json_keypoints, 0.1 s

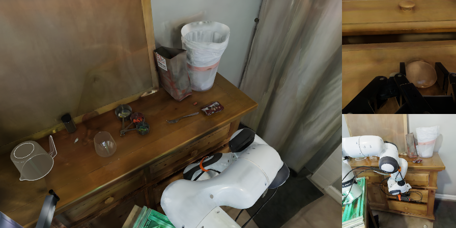R 461 142 -395, 20 39 -90, -83 56 6, 46. Camera -198 -13 860, 62 30 -73, 42 -91 -1
{"arm": {"points": [436.3, 94.5, -286.9, 487.8, 123.4, -396.4, 433.4, 159.9, -392.7]}}

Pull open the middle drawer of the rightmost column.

{"arm": {"points": [402.4, 43.8, -286.7, 437.3, 83.8, -395.1, 416.0, 98.1, -393.6]}}
